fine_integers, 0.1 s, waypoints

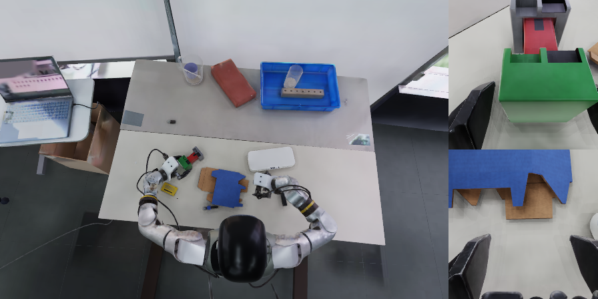R 240 -89 45, 8 57 -82, 99 -16 -2, 66. L 331 218 30, 58 -66 -48, -75 -67 0, 69. Camera 43 50 1084, 32 0 -95, 3 -100 1
23973,-8910,4516,-20348,-17249,-6233,6609,33077,21783,2972,21843,-9748,12911,6905

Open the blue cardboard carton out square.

24016,-8916,4544,-20343,-17291,-6247,6646,32788,22114,2524,21978,-9698,12757,6980
